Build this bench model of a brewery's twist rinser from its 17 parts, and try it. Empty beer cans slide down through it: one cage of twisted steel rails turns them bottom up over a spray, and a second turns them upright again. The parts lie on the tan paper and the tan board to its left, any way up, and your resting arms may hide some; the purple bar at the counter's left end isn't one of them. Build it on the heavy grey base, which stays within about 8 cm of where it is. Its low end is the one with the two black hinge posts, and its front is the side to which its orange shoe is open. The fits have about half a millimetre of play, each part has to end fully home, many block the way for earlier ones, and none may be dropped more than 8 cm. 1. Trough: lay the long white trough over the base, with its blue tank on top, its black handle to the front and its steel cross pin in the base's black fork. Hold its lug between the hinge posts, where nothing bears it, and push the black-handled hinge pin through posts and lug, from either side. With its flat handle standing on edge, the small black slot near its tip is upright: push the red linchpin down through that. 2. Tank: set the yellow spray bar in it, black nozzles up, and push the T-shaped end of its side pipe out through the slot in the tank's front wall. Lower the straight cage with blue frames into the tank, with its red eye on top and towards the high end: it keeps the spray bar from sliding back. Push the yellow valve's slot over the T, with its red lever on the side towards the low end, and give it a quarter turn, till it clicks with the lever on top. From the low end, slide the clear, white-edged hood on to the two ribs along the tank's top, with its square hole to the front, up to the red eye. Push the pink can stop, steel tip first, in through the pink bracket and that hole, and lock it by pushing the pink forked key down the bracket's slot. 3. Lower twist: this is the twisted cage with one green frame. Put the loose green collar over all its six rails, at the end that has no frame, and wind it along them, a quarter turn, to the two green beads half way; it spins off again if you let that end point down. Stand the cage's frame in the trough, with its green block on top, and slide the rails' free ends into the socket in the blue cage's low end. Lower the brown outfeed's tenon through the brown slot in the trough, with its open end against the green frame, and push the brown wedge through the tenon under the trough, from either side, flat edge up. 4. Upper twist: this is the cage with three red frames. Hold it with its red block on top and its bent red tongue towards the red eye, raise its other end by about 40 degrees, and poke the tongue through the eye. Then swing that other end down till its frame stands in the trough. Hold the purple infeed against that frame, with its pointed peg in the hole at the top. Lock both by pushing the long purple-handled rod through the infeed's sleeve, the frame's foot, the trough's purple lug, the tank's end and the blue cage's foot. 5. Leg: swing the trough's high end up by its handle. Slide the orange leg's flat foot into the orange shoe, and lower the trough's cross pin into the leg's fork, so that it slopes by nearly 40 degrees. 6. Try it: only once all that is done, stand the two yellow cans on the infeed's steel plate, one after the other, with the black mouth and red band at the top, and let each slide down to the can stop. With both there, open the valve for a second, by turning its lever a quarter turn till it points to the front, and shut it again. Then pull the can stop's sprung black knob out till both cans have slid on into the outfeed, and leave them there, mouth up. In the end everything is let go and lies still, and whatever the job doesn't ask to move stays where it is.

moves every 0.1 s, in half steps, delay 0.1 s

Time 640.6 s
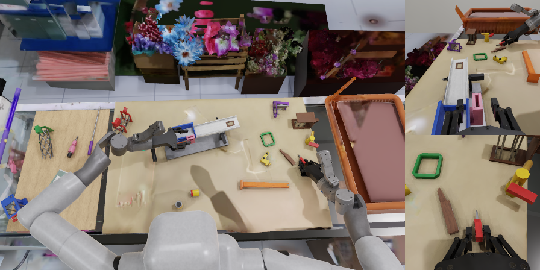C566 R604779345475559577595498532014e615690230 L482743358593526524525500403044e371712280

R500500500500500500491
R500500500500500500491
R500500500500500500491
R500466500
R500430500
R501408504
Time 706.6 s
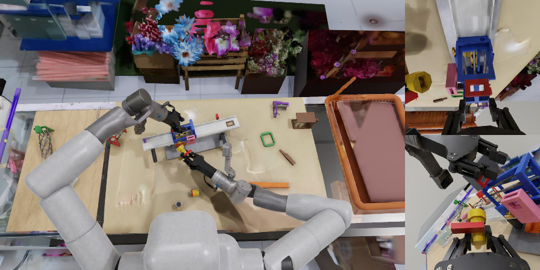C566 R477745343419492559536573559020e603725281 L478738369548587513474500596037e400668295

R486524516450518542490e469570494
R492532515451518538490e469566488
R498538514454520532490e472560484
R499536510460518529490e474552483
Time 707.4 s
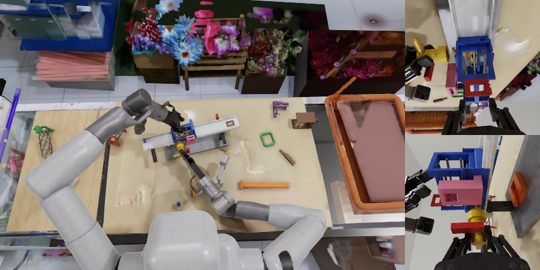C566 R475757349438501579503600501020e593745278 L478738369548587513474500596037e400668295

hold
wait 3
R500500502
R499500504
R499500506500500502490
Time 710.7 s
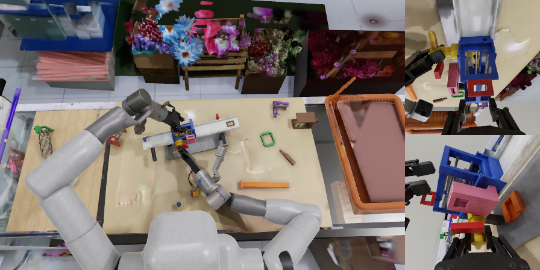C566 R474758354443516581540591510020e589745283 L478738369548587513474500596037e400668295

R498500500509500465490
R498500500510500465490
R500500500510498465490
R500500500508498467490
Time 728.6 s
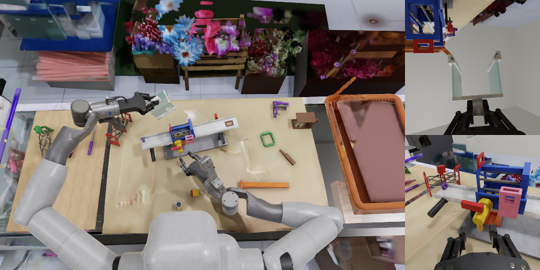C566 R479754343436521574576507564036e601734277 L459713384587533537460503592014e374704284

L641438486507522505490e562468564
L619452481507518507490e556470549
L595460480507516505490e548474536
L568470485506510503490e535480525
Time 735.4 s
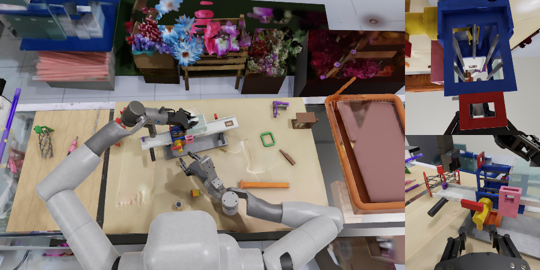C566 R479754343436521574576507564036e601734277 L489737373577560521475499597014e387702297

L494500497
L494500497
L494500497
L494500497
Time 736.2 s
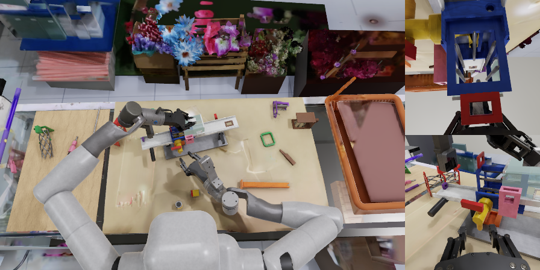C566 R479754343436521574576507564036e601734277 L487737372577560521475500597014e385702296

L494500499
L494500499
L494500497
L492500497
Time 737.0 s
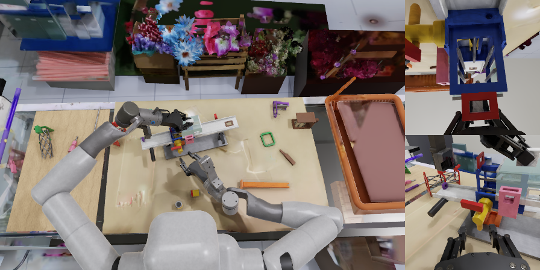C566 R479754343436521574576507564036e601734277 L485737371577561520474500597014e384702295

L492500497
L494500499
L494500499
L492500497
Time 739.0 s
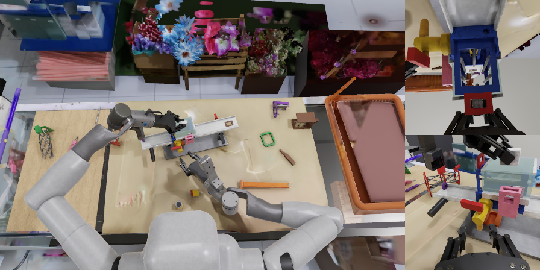C566 R479754343436521574576507564036e601734277 L478737370577560520475500597014e380702291

L492500497
L494500499
L494500499
L494500499
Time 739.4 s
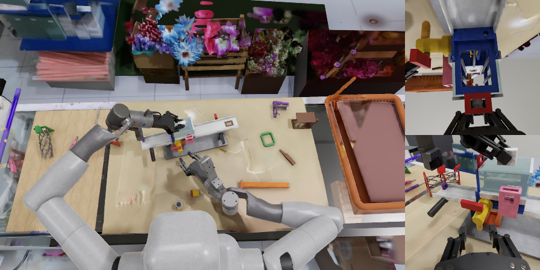C566 R479754343436521574576507564036e601734277 L477737369577561520475500597014e379702291

L492500499
L494500497
hold
hold
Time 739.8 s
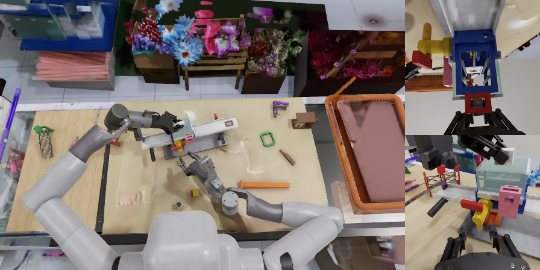C566 R479754343436521574576507564036e601734277 L476737369577561520475500597014e379702290

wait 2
L500500500500500500514
L500500500500500500514
L500500500500500500511
hold
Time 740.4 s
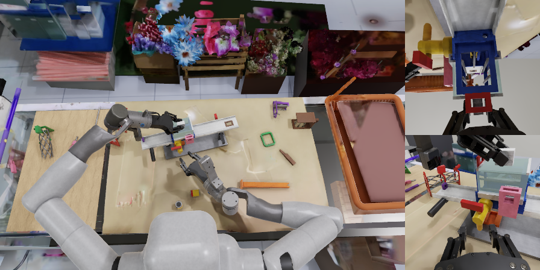C566 R479754343436521574576507564036e601734277 L476737369577561520475500597025e379701290

hold
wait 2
L488474497
L475446493
L469430494
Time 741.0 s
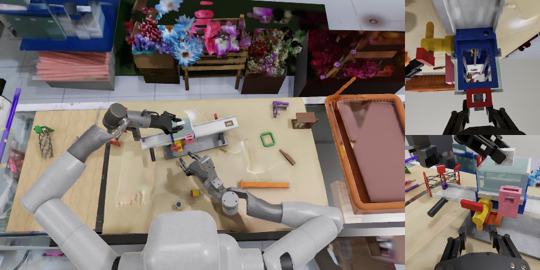C566 R479754343436521574576507564036e601734277 L474734368577561520475501597026e378700289

L468430496
L480458499
L494484503
hold
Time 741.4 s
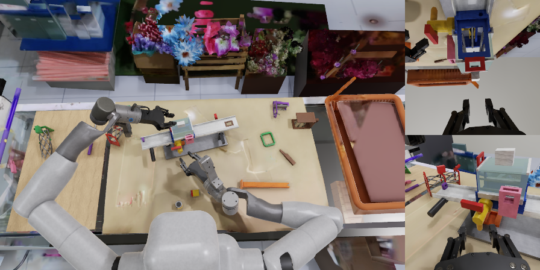C566 R479754343436521574576507564036e601734277 L470724367577560520475500597026e377696287

hold
L485506508498496502500e497498496
L444522527495482507500e488492484
L385546548492462515500e476486467
L325564558489446521500e466482449
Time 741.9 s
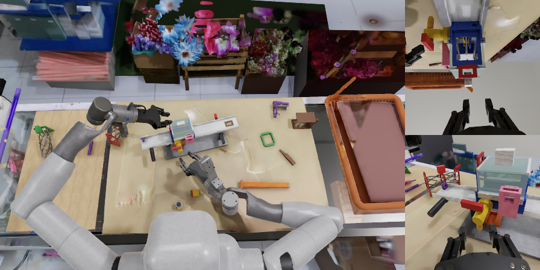C566 R479754343436521574576507564036e601734277 L462727371572564526466501594026e375695284

L274578552485436524500e464482437
L236588529481428524500e463486429
L216594496477424523500e464494421
L217598458475426521500e466504421
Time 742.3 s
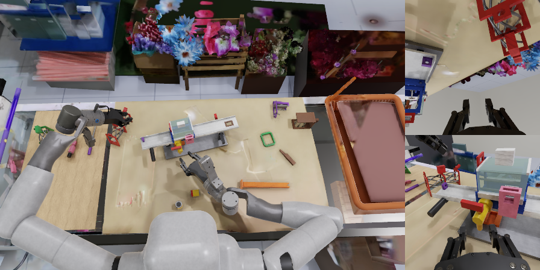C566 R479754343436521574576507564036e601734277 L414744379543578545426502567026e368693271

L241600425476432517500e471510424
L278600403474440513500e477516430
L325590399475450507500e483520443
L380570414481464504500e489518458
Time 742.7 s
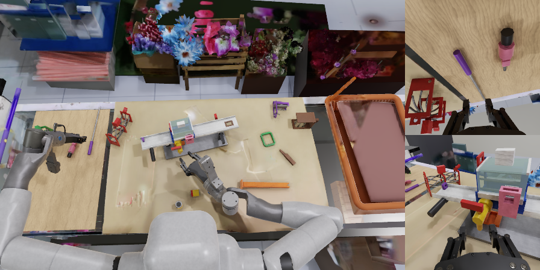C566 R479754343436521574576507564036e601734277 L364764364511590542403500526026e362695257

L432544445490478503500e493512475
L474516479496492501500e497504490
L497502496
hold
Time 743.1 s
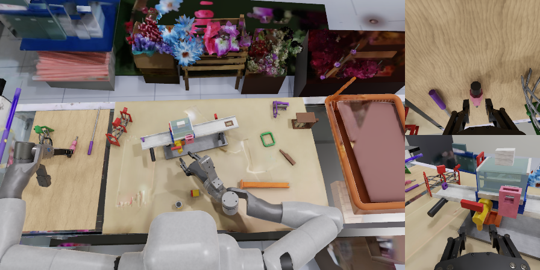C566 R479754343436521574576507564036e601734277 L351772354505593537401500513026e361697252

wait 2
L499504504500500500506
L501510506500500500506
L499512504
L500512502
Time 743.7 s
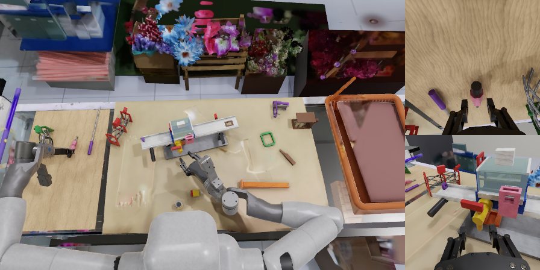C566 R479754343436521574576507564036e601734277 L351773355505593537401500513031e361697253

L500512502e500514502
L500512502e498516502
L500512500
L498512500
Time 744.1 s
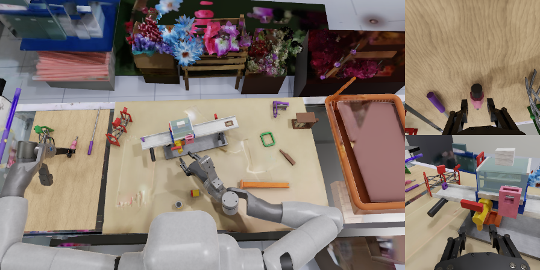C566 R479754343436521574576507564036e601734277 L351775356504593537401500513031e361698253

L500508502
L500508502
L500508502
L500508502
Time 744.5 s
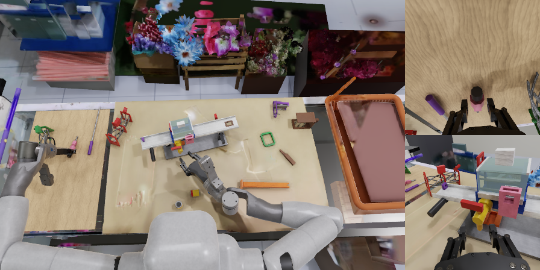C566 R479754343436521574576507564036e601734277 L351776356505593537401500513031e361698254

L500508502
L500510502
L498510500
L498510500
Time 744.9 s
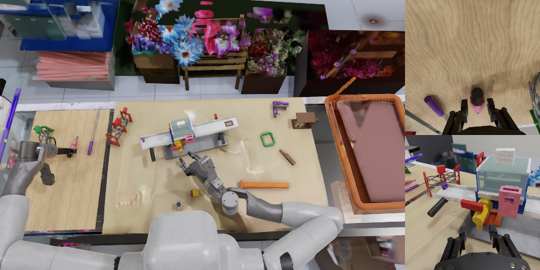C566 R479754343436521574576507564036e601734277 L352777357505593537401500513031e361698255

L500510500
L500510500
L498508500
L498506498
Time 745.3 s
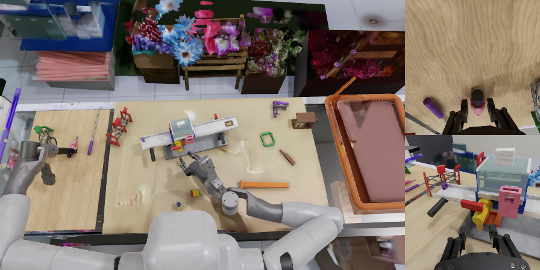C566 R479754343436521574576507564036e601734277 L352778357505593537401500513031e362698256

L500506498
L500506498
L500504498
L500504498
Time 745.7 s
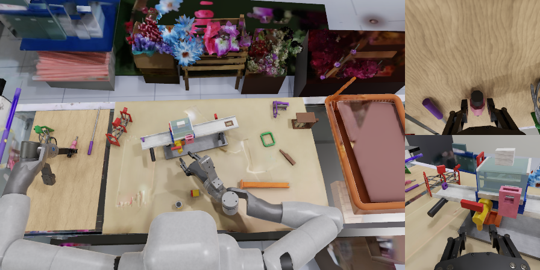C566 R479754343436521574576507564036e601734277 L352778357505593537401500513031e362698256

L500504498
L500504498
L500504498
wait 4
L500500500500500500469
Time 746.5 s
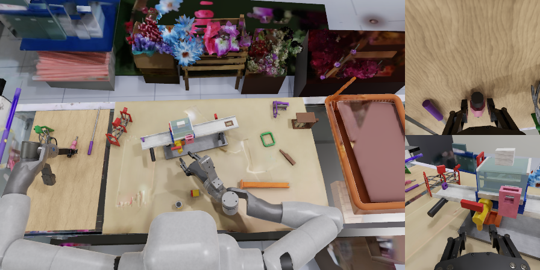C566 R479754343436521574576507564036e601734277 L352779357505593537401500513031e362698256

L500500500500500500469
L500500500500500500479
L500500500500500500480
L500500500500500500480
L500464500
L498430500
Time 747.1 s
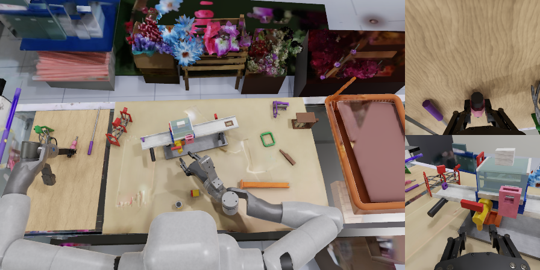C566 R479754343436521574576507564036e601734277 L352778357504593536401500513022e362698256

L499406508
L501404508
L501440506
L501476508
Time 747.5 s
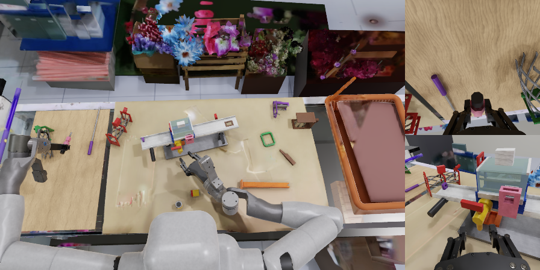C566 R479754343436521574576507564036e601734277 L351763357504593536401500513022e361696254

L500496502
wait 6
L505496505e500500498
L520490515504504499490e500498502
L543484526508508497490e501494504
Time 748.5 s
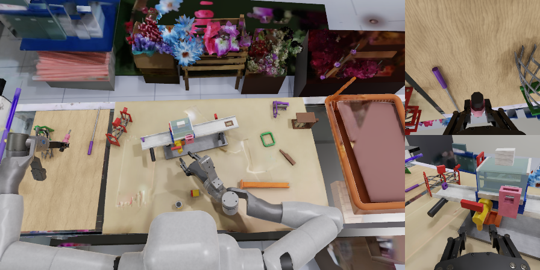C566 R479754343436521574576507564036e601734277 L352761358505593537401500513022e362696254

L566476539513512496490e503492508
L585468547515516494490e504488515
L604460552517518490490e506484519
L622452554520520488490e507482521
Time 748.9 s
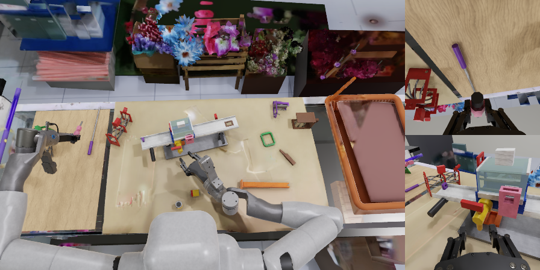C566 R479754343436521574576507564036e601734277 L367755366513588546402504522022e362694256

L635448549520520488490e509480523
L648444543518518486490e511478526
L659440534518518482490e513478526
L666440523517518480490e513476526
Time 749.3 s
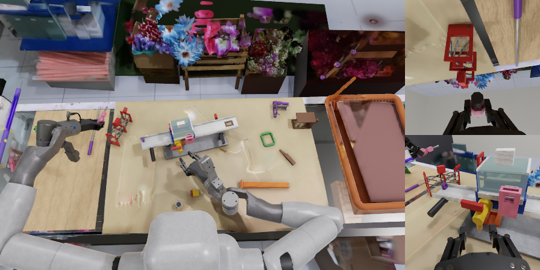C566 R479754343436521574576507564036e601734277 L396744377529578555407511535022e364690261

L666444511513514479490e515474526
L666446497509512479490e517474526
L659454484505510480490e517474524
L651462473501508480490e519472525
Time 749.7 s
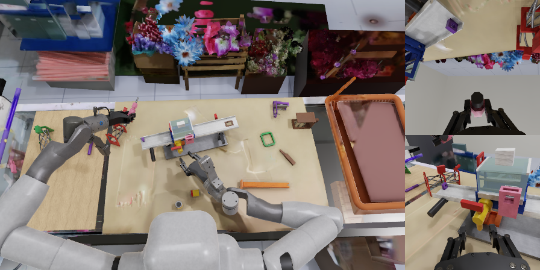C566 R479754343436521574576507564036e601734277 L430732378546567558413523544022e367685266

L642472462494506481490e519472523
L627486452490502483490e520474521
L614496444488500486490e520476519
L599508438483498490490e520476519
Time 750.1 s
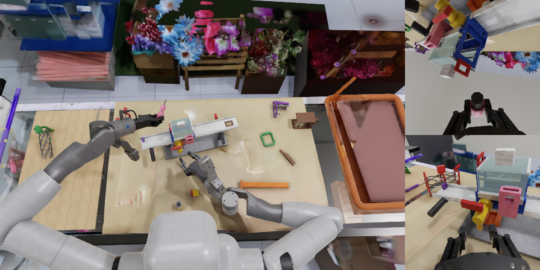C566 R479754343436521574576507564036e601734277 L459727370557562554418538543022e371679271

L587514436481498492490e520478519
L573520435480498495490e520480517
L559526435480496499490e518480514
L546528439480496501490e517482512
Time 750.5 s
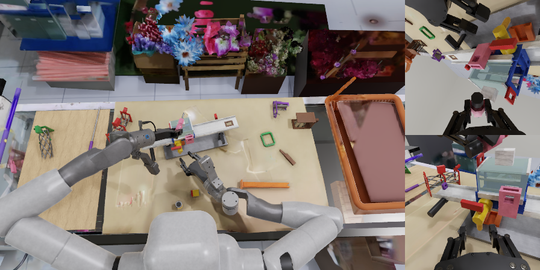C566 R479754343436521574576507564036e601734277 L475730357559566546419549533022e375675274

L535526446484498502490e515486510
L524522455486498502490e511490507
L516518466490498503490e507492505
L510508481e506494503
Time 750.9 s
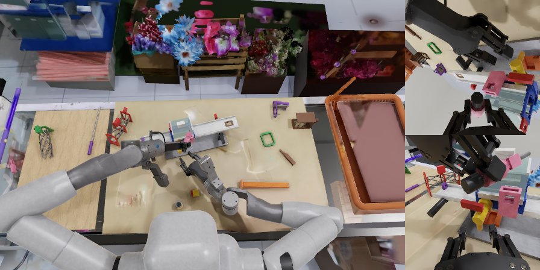C566 R479754343436521574576507564036e601734277 L482735347557572539418552525022e378672276

L505502491e502498500
L500502498
hold
hold
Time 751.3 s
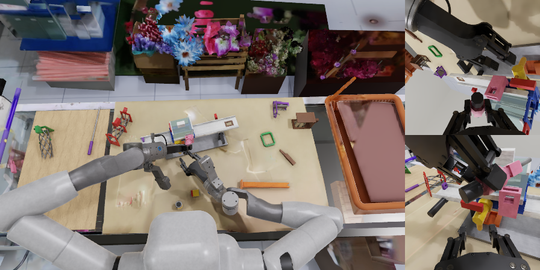C566 R479754343436521574576507564036e601734277 L482736345557573539418551524022e379671277

hold
L506502501498496504490e511490507
L524504501495488511490e539466525
L541508495493478521490e576440540
L541520477492472533490e604428541
L528534455489470539490e617430535
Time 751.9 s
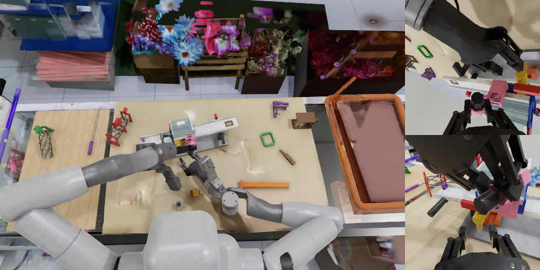C566 R479754343436521574576507564036e601734277 L487738344543581541410543509022e389664282

L515536447489472537490e606444522
L503524460493482525490e573466511
L502508484499496510490e530486502
hold
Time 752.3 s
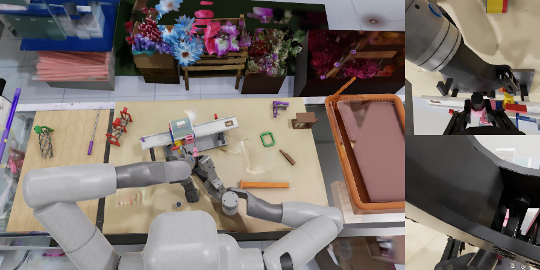C566 R479754343436521574576507564036e601734277 L489745336518590540403523491022e406654286

hold
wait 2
R513500506500502502500e507494493
R546502522499504504500e528478471
R586502535503504506500e547456444
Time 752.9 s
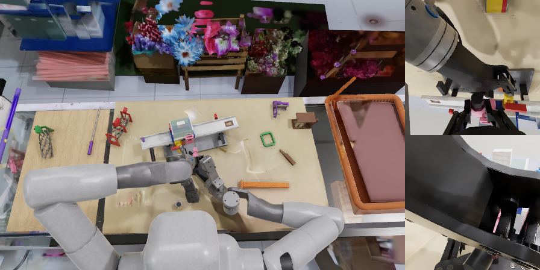C566 R481754343436520574576508564036e603732275 L489744336517590540403522491022e407654286

R617496543507506507500e558436427
R626490536512504503500e552428424
R608486522512502500500e538432436
R573492511508502497500e521452458
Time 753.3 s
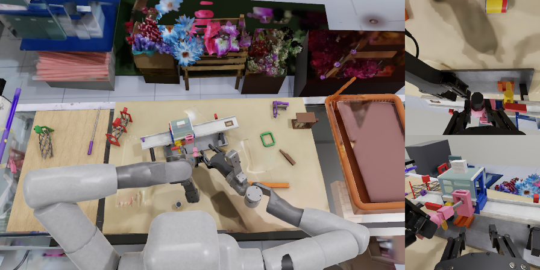C566 R503752350436512576577508564036e612721263 L489744336517590540403522491022e407654286

R530496504e508480483
R506500501
hold
hold
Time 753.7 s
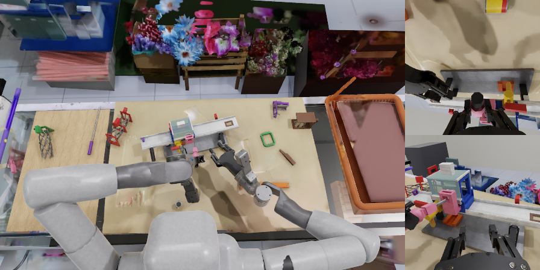C566 R509751351437510577577505563036e614715258 L489744336517590540403522491022e407654286

hold
R530520516495506495500e503492494
R610566554484524486500e508472485
R712606589475544475500e512454471
R779606590473554472500e511444463
R778576564479554477500e509448463
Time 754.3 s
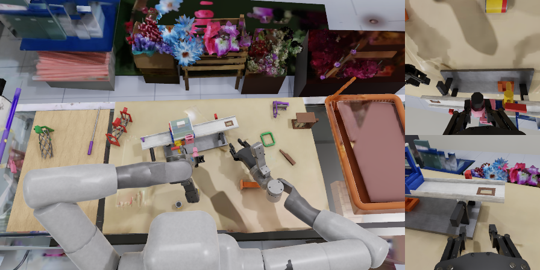C566 R538766363456528586589504545036e616710255 L489744336517590540403522491022e407654286

R697538533488538484500e505466474
R583512511495514493500e502486488
R516502502
hold
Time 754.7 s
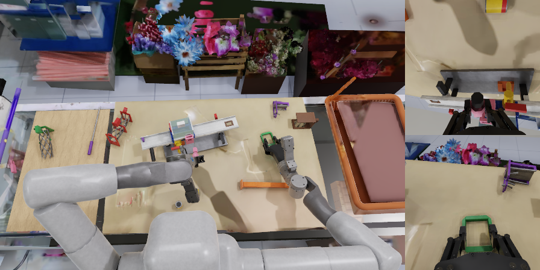C566 R571774369478538590597498525036e617704250 L489744336517590540403522491022e407654286

hold
hold
L497508508503494510490e525498511
L490524519510480530490e579498530
L494534515515472540490e617502543
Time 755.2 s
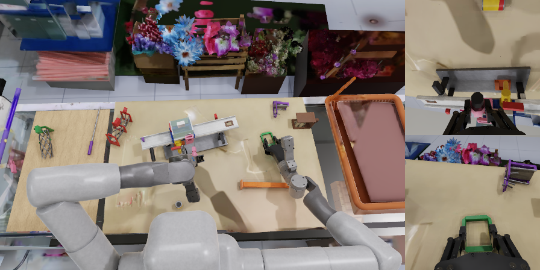C566 R571774369478538590597499525036e617704250 L488746338509590543402516487022e411654287

L504530499512478532490e601508533
L509516493504492513490e548508516
L506504497
hold
